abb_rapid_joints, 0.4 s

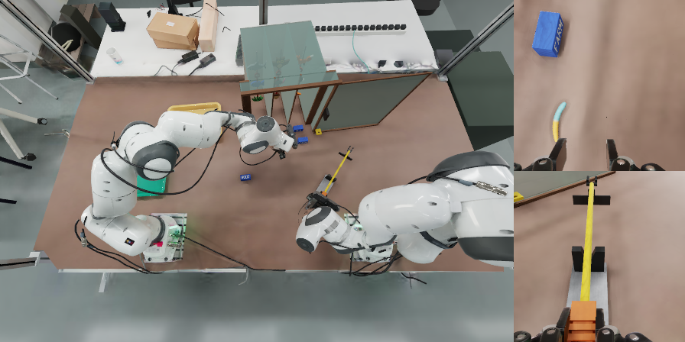R joints 63 5 24 -157 -51 115 166, 157 -290 79, 64 -44 -63, -57 -82 0, 22. L joints -29 43 -29 -99 27 153 4, 404 -99 73, 10 -30 -95, -97 -25 -2, 38. Camera -33 28 1051, 32 1 -95, -1 -100 -2
T_ROB_R: MoveAbsJ [63.3,5.2,24.0,-156.6,-50.5,115.1,165.8], vmax, fine, tool0;
T_ROB_R: g_MoveTo 22.5;
T_ROB_L: MoveAbsJ [-28.8,43.0,-29.4,-99.0,26.9,152.6,4.5], vmax, fine, tool0;
T_ROB_L: g_MoveTo 37.9;

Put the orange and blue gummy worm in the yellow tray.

T_ROB_R: MoveAbsJ [63.2,5.2,24.0,-156.5,-50.3,115.4,165.2], vmax, fine, tool0;
T_ROB_R: g_MoveTo 0.0;
T_ROB_L: MoveAbsJ [-30.5,45.6,-28.8,-94.3,27.4,150.2,4.8], vmax, fine, tool0;
T_ROB_L: g_MoveTo 38.2;
